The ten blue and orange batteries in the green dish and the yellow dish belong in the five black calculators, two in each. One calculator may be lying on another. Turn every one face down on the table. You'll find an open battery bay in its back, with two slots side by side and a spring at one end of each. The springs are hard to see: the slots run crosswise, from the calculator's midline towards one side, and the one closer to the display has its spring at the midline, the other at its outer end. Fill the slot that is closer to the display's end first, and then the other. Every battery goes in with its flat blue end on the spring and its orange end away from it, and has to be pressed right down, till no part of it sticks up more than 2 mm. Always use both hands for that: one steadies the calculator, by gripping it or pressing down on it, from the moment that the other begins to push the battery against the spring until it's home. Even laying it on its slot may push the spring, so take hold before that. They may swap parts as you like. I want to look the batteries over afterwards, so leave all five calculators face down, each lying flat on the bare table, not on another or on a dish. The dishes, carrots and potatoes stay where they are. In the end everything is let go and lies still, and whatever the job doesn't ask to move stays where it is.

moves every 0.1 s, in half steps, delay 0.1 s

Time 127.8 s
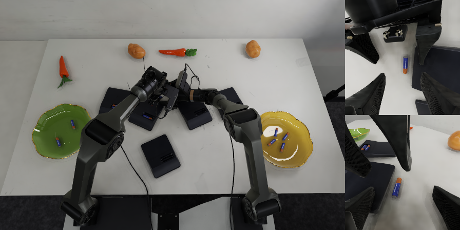C566 R482712362408530525526500597094 L482701357501595530460528413054

R509466494 L427400454510428456500
R510448491 L418392444512420450500
R511444495 L412400427511414444500
R510440498 L411410415512412439500
R507444504 L409428401511410437500
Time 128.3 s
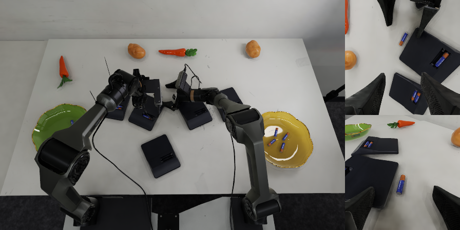C566 R484711360409535523524501597094 L464678344511590542521539411054

R506452507503502505500 L412442394511410435500
R506458509503502505500 L414464386510408432500
R506460509501502506500 L416478381511408427500
R506460509501502506500 L426496387511414429500
R504460509503502505500 L434508395512420431500
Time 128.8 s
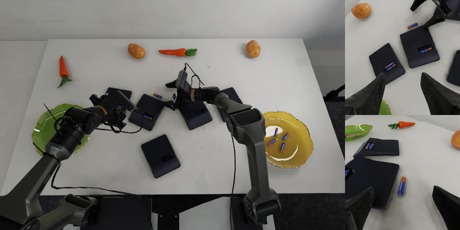C566 R484710360409535523525501597094 L446668323517580557577526441054

R503464505 L452512423509438446500
R500476502 L466512447506454459500
R498488500 L484504477504474474500
R498496499 L494500493502486485500
L499496502502492491500
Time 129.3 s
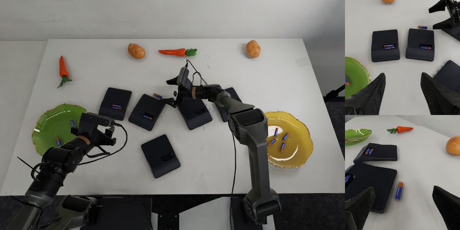C566 R485705361409534524525499597094 L437670309517572567596503472054

L499496504500494494500
L501498504501496496500
L501498506
L501498504
hold
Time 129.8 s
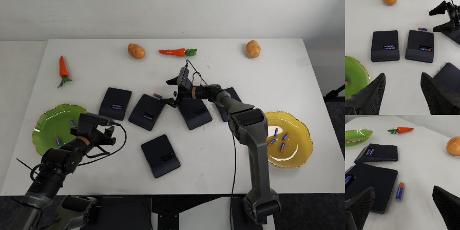C566 R484705361409533524525499597094 L437669309517571568597501474054

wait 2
R496508501 L508496515498508507500
R494516501 L516492529498516515500
R488530501 L536480561496538532500
R482546502 L552478586493558547500
R484550500 L568488609491576562500
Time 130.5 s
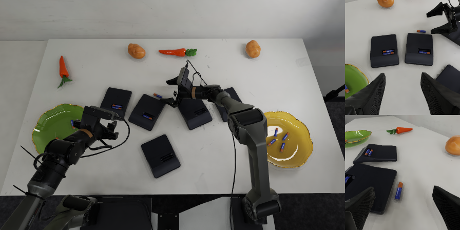C566 R484707362409533525526500596094 L440667316518574565594507466054

R485546500 L579500618489586571500
R491540498 L587520618489592573500
R496534499 L588536614489592571500
R498528499 L590558603490592566500
R499526496 L592572596489590565500
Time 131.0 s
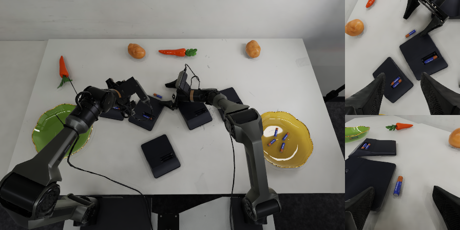C566 R483713362409532525526501596094 L459672340516586549549536421054

R499526496 L591590582488590561500
R499526494 L588600573488588559500
R499526494 L578602555489582554500
R499526494 L571598544490576550500
R499526494 L552576526491558537500
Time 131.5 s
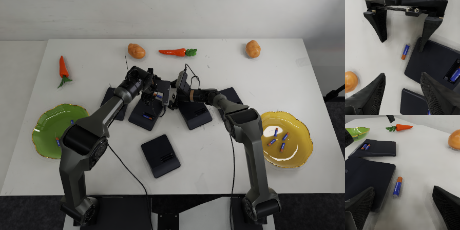C566 R483712362408531525526500596094 L478694356507594534483535408054

R499526494 L534554514493542529500
R499526496 L516524504494524518500
R501524496 L504504499499514511500
R501524496 L499494496500508506500
R501522496 L499494496500504506500
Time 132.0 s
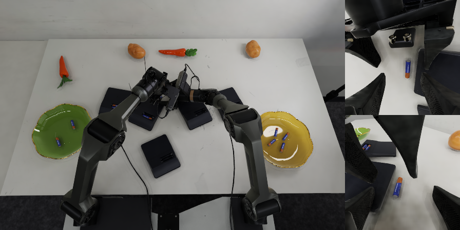C566 R483712362408530525526500597094 L484705358502595530459528413054

R501522496 L497494495500504506500
R501522496 L499494494499504504500
R501522496 L499494496
R501522496 L499494496
R501522496 L500496498
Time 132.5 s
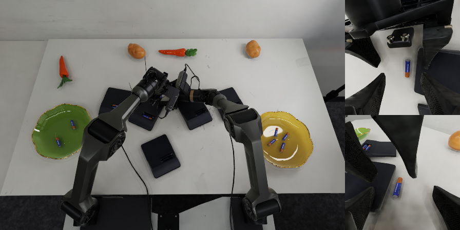C566 R483712362408530525526500597094 L483704358501595530457527414054

R501522496 L502496500
R501522496 L500496500
R501522496 L500496502
R501522496 L500496500
R501522496
R501522496
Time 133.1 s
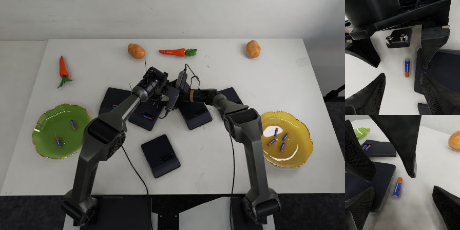C566 R483712362408530525526500597094 L483704358501595530457527414054

R501522496
R501522496
R501522496
R501522496 L491488496499492496500
R501522496 L484474492502484491500
R501522496 L461446477505464480500
R501522496 L442424467507446469500
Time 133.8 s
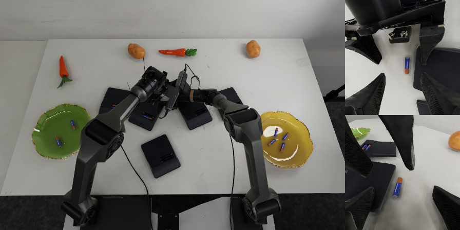C566 R482712362408530525526500597094 L482700357501595531460529413054

R501522496 L425406455510430456500
R501522496 L417396447512420450500
R501522496 L412404429513414443500
R501522496 L412414419512412439500
R501522496 L412432405513410435500
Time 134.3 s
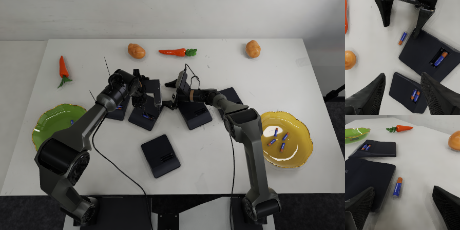C566 R482712362408530525526500597094 L466679346509591540513539409054

R501522496 L412444396512410433500
R501522496 L415464389512408431500
R501522496 L417480385513408429500
R501522496 L427498390511414429500
R501522498 L435510397512420431500
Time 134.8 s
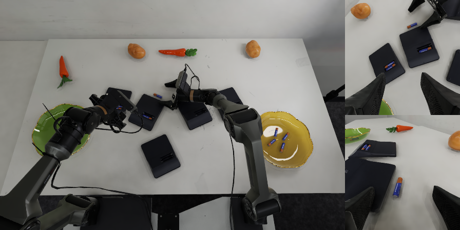C566 R482712362408530525526500597094 L446668323517581557576526441054

R501522496 L452514425509438446500
R501522496 L466514449508452457500
R503522495499500494500 L484506477506472474500
R503522495 L495500495504484484500
R501522496 L499498504504492493500
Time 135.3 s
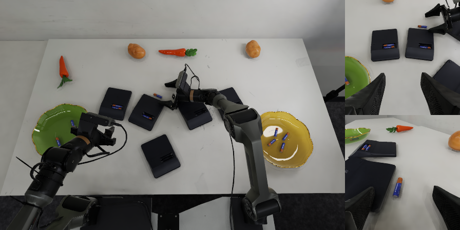C566 R482712362408530525526500597094 L437670309517573566596503472054

R503522495 L500498508503494495500
R501520496 L500500508
R501520496 L500500506
R501520496 L501500506
R501520496 L501502504
